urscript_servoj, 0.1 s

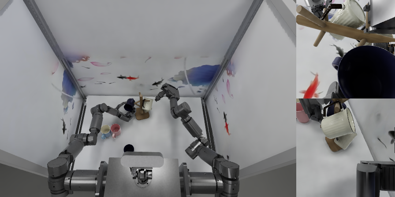R joints -54 106 -130 82 142 67 73, 635 -118 307, -1 64 -77, -75 51 43, 124, tips -61 -27 152, -103 -169 146, -78 -190 142, -6 -90 64. L joints -134 -91 -94 34 -26 -73 53, 632 146 145, 86 -44 25, -17 -71 -68, 70, tips -58 69 138, -77 161 130, -38 153 127, -11 105 32. Camera -106 -17 1418, 54 0 -84, 2 -100 1
servoj([-0.9344, 1.8415, -2.2611, 1.4339, 2.4835, 1.1628, 1.2704]) # right
rq_move(0) # right
set_thumb([-0.061, -0.027, 0.152]) # right
set_index([-0.103, -0.169, 0.146]) # right
set_middle([-0.078, -0.190, 0.142]) # right
set_ring([-0.006, -0.090, 0.064]) # right
servoj([-2.3442, -1.5847, -1.6427, 0.5984, -0.4511, -1.2692, 0.9211]) # left
rq_move(116) # left
set_thumb([-0.058, 0.069, 0.138]) # left
set_index([-0.077, 0.161, 0.130]) # left
set_middle([-0.038, 0.153, 0.127]) # left
set_ring([-0.011, 0.105, 0.032]) # left

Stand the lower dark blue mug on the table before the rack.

set_thumb([-0.062, -0.027, 0.152]) # right
set_index([-0.103, -0.170, 0.146]) # right
set_middle([-0.079, -0.190, 0.142]) # right
servoj([-2.2930, -1.5649, -1.6153, 0.7246, -0.4781, -1.3435, 0.8888]) # left
rq_move(144) # left
set_thumb([-0.057, 0.068, 0.138]) # left
set_middle([-0.038, 0.152, 0.127]) # left
